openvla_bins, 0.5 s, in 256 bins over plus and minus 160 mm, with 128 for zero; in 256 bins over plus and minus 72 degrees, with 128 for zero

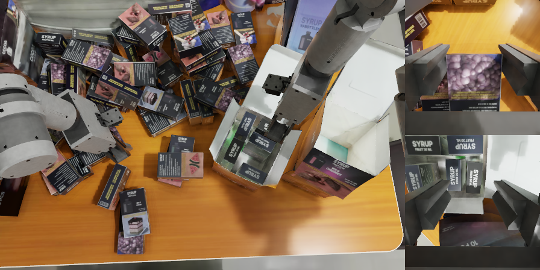R 143 -30 597, -2 29 96, 45 -85 27, 47. L -182 4 704, 13 15 98, 51 84 -19, 51. Camera 728, 2 -28 -96

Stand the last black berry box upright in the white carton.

126 126 119 128 128 128 169 129 124 112 142 126 158 152
